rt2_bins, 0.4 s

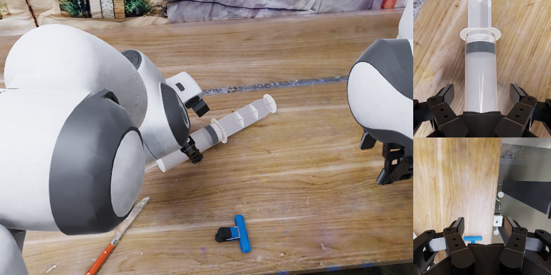R 361 -249 279, -4 0 -100, -100 -6 4, 59. L 592 30 41, 15 -30 -94, -90 -44 -1, 79. Camera 6 60 879, 58 -7 -81, -12 -99 0

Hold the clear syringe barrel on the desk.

0 158 131 109 137 128 136 166 130 122 117 128 129 129 33
